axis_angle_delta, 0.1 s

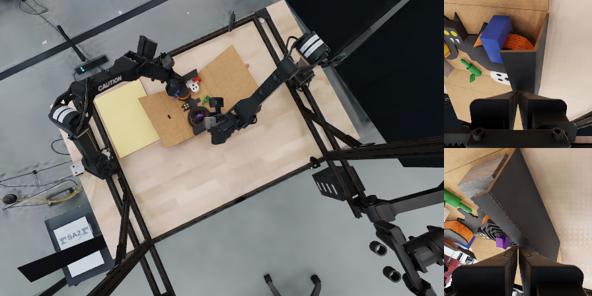R 1 -16 56, 46 53 -71, -88 37 -30, 0. L 214 6 61, -22 -67 -71, 96 -2 -29, 0. Camera -201 4 871, 8 -3 -100, -43 -90 -1

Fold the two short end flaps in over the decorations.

right position: 0.0 0.0 0.0
left position: -0.1 0.1 -0.2; rotation: 0.69 0.73 0.00 1.1
